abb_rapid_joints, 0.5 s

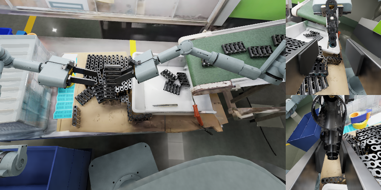R joints -20 47 24 -97 110 44 -38, 531 -87 266, 6 87 -49, 90 -26 -36, 22. L joints -143 -97 105 -68 -81 96 62, 561 20 262, -35 -91 -21, -90 27 34, 51. Base. Head -20 67. Camera 215 -20 792, 36 -25 -90, -33 -94 13
T_ROB_R: MoveAbsJ [-19.6,46.9,24.0,-96.6,110.1,44.1,-37.8], vmax, fine, tool0;
T_ROB_R: g_MoveTo 22.2;
T_ROB_L: MoveAbsJ [-143.5,-96.8,104.8,-67.6,-80.6,96.3,62.2], vmax, fine, tool0;
T_ROB_L: g_MoveTo 51.4;
Set_base [0.0,0.0,0.0];
Set_head [-20.5,66.9];

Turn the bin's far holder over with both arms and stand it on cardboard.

T_ROB_R: MoveAbsJ [-19.6,46.9,24.1,-96.6,110.2,44.1,-37.8], vmax, fine, tool0;
T_ROB_R: g_MoveTo 8.7;
T_ROB_L: MoveAbsJ [-140.9,-98.3,106.0,-71.0,-78.2,93.4,59.5], vmax, fine, tool0;
T_ROB_L: g_MoveTo 52.1;
